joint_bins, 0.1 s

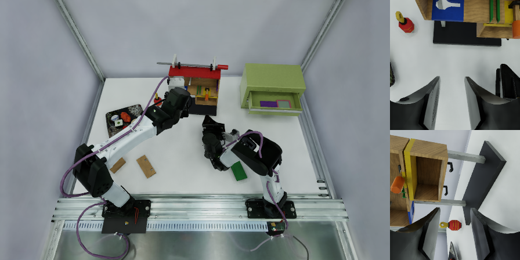R joints 49 116 41 64 59 86, 387 -50 104, 98 -17 -8, -11 -20 -97, 45. L joints -42 90 79 -28 -30 -25, 372 81 230, 84 -7 -53, -6 -100 4, 36. Camera -174 2 951, 51 1 -86, 1 -100 -1

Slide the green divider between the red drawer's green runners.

128 114 118 117 119 122 156 129 127 127 128 128 128 101
